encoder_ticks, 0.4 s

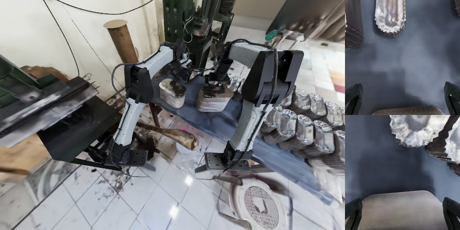R joints 3 118 104 -66 2 7, 437 -243 109, 18 -3 -98, -7 -100 2, 98. L joints -28 143 143 -63 7 10, 509 -34 121, 35 -32 -88, -64 -77 2, 97. Camera -84 4 545, 55 4 -83, 4 -100 -2
2082,3391,3233,1294,2073,2125,98,1729,3671,3674,1335,2123,2163,97

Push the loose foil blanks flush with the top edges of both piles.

2087,3342,3182,1319,2060,2121,98,1723,3687,3614,1392,2098,2165,98
